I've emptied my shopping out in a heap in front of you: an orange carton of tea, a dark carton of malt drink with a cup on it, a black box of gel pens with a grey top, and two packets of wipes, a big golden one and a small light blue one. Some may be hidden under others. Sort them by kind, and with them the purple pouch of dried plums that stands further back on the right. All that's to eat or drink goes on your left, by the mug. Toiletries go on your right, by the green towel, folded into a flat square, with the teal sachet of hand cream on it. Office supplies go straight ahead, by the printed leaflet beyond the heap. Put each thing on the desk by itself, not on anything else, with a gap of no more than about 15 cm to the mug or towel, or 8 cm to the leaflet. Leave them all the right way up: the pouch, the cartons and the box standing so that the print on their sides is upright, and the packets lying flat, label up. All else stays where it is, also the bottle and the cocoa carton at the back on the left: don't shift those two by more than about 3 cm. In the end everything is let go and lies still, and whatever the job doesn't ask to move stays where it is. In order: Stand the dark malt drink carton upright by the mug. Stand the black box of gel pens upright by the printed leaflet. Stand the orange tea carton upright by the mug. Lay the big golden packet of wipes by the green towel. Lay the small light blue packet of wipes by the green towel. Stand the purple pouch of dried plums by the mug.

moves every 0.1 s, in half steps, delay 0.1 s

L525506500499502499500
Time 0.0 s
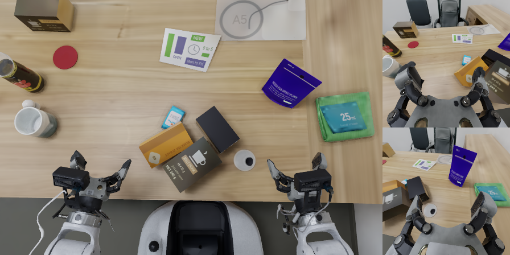C580 R558670260487527595599498515121e583646126 L434668261515530594599498485120e420643124

L549514502499504499500
L562516504493510496500
L561516503489516494500
L557510504489522497500
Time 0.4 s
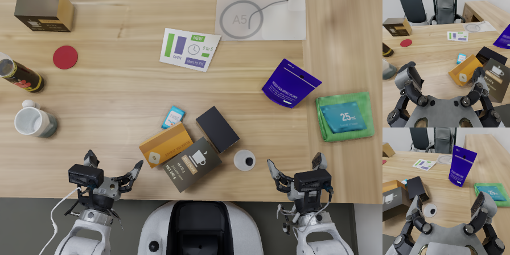C580 R558670260487527595599498515121e583646126 L445672261522534592598495479120e420646127

L552510505487524498500
L554508507487526501500
L556508507484528504500
L559508507483528508500
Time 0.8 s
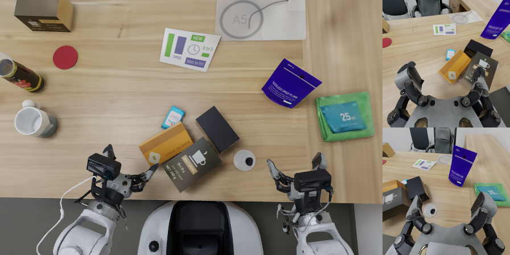C580 R558670260487527595599498515121e583646126 L454674261536543583593492464120e416649133

L562504510483530511500
L566504511483530514500
L565502513483526517500
L568502510481524518500
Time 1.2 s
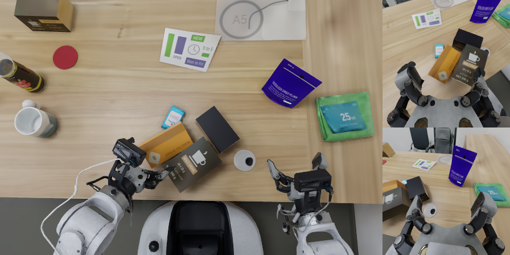C580 R558670260487527595599498515121e583646126 L466677262546559567585493447120e414656148

L568500510483524519500
L565500510481522521500
L565502510483520522500
L563502508483518522500
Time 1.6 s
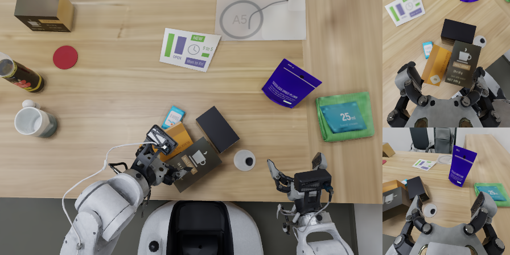C580 R558670260487527595599498515121e583646126 L478678263545575549576497435120e417660170

L561504505480518525500e505486629
L558506505480516525500e427432690
L548508507481516529500
L529514513484514535500
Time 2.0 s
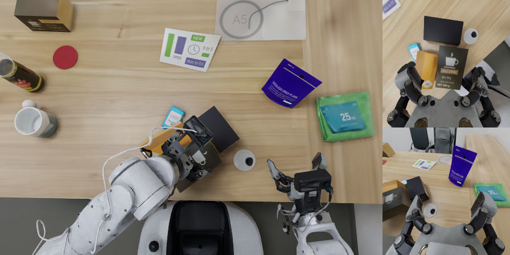C580 R558670260487527595599498515121e583646126 L492680262537588529568495427120e415654198

L534510512484512532500
L515504513493508521500e510418591
L512504513493506518500
L517510503484506521500
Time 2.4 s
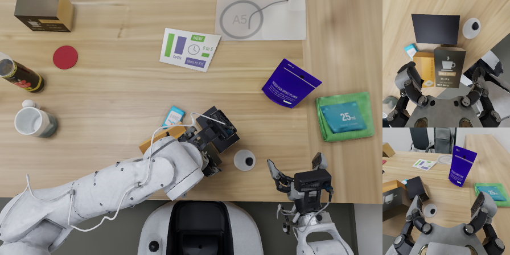C580 R558670260487527595599498515121e583646126 L497681263522596516563499423120e414635224

L517506503490504515500e533440552
L507506510493502515500
L507510504490504518500
L508506503491504514500e535454530
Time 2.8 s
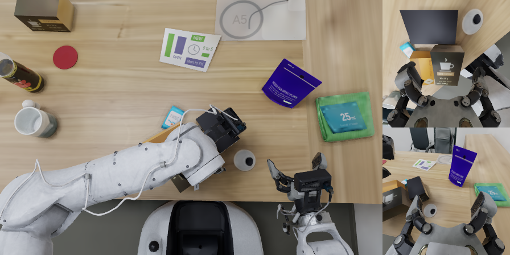C580 R558670260487527595599498515121e583646126 L500683263511599506561498421120e421625233

L503506506496502510500e522460523
L500510508496500510500
L501514504494502508500
L503514500493502507500
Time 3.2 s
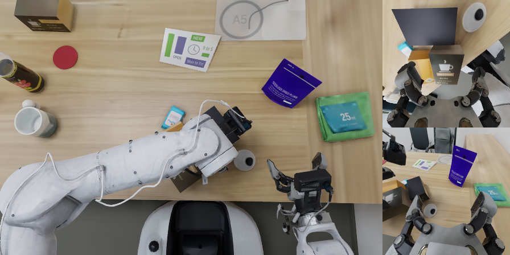C580 R558670260487527595599498515121e583646126 L501685264503600501560498420120e427619238

L501508499496500504500e514468514
Le505466514
L493498510
L497500503
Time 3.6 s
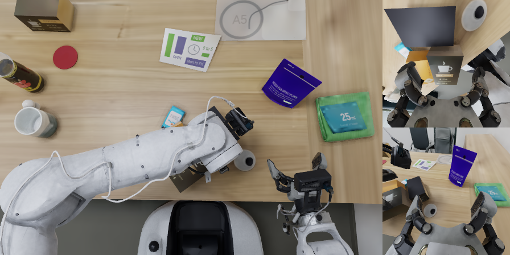C580 R558670260487527595599498515121e583646126 L502686264501600498560498420120e429615239

hold
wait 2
L499516501
L499530501499500501500
L497542497
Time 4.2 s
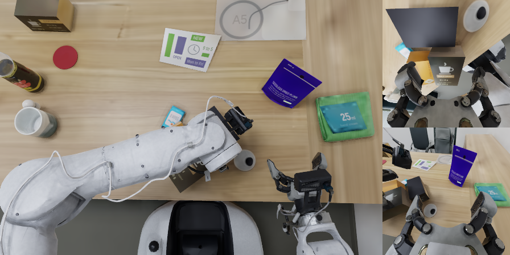C580 R558670260487527595599498515121e583646126 L501689264501600498560498420120e429615239

L500544497497502500500e513492504
L499542496e513484507
L496534504
L499526499
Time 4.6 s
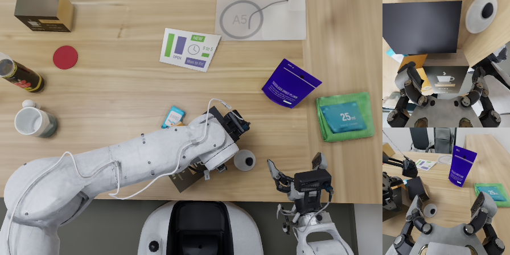C580 R558670260487527595599498515121e583646126 L501696264501600497560497420120e431615239

L501522496
L500512497499500501460e508492503
L500506497499500501460e507488504
L500500503501502501466
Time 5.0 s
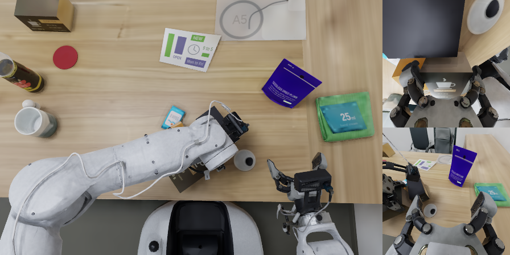C580 R558670260487527595599498515121e583646126 L501699263501600496560496420105e432615239

L500500503501502501473
L499500501501500501473
L499500501500500500473
L500488500
L500474500
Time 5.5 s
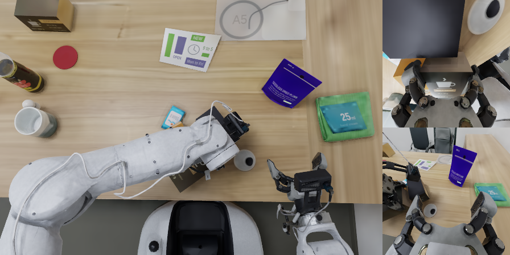C580 R558670260487527595599498515121e583646126 L501699264500600497560497420101e432614240

L501458501
L501448501
L499448501503500497490e483452511
L496452501504498496490e479450509
